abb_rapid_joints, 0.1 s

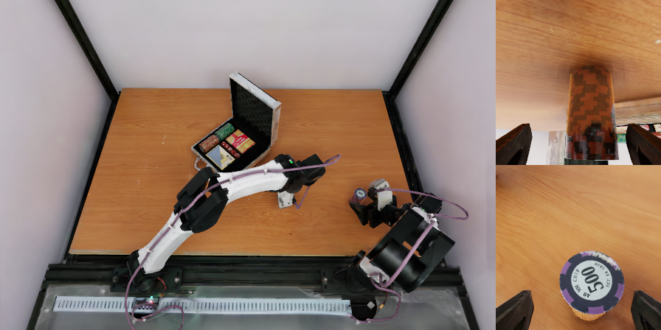R joints -46 74 24 -25 -54 -70, 235 -353 58, 69 45 -56, 52 -85 -4, 69. L joints -61 135 113 -56 -36 106, 327 -86 61, 59 14 -80, -27 96 -3, 68. Camera -178 1 952, 52 1 -85, 0 -100 -1
T_ROB_R: MoveAbsJ [-46.3,74.4,24.0,-24.8,-54.4,-69.7], vmax, fine, tool0;
T_ROB_R: g_MoveTo 68.9;
T_ROB_L: MoveAbsJ [-60.7,135.2,112.7,-56.0,-35.6,106.3], vmax, fine, tool0;
T_ROB_L: g_MoveTo 67.9;

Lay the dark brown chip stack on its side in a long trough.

T_ROB_R: MoveAbsJ [-43.5,76.2,22.4,-15.9,-52.2,-64.2], vmax, fine, tool0;
T_ROB_R: g_MoveTo 69.7;
T_ROB_L: MoveAbsJ [-59.8,136.4,110.9,-54.4,-37.3,108.4], vmax, fine, tool0;
T_ROB_L: g_MoveTo 68.5;
